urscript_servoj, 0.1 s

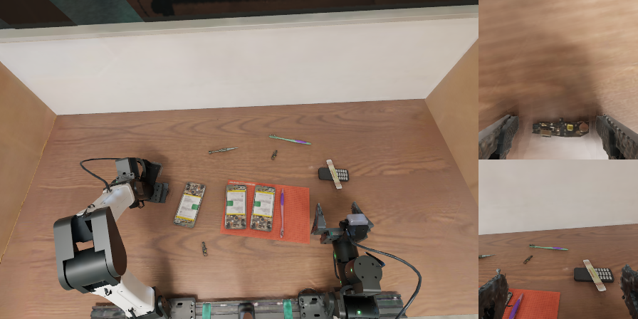R joints -3 1 2 -4 -3 2, 240 -255 194, 100 -1 -4, -1 -100 -3, 92. L joints 12 107 58 -19 11 25, 386 311 16, 39 -10 -92, -24 -97 0, 63. Camera 35 3 873, 48 0 -88, -3 -100 -2
servoj([-0.0511, 0.0145, 0.0292, -0.0700, -0.0465, 0.0338]) # right
rq_move(0) # right
servoj([0.2145, 1.8755, 1.0128, -0.3395, 0.1851, 0.4342]) # left
rq_move(81) # left

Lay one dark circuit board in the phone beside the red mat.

servoj([0.2169, 1.8815, 1.0126, -0.3490, 0.1907, 0.4343]) # left
rq_move(144) # left
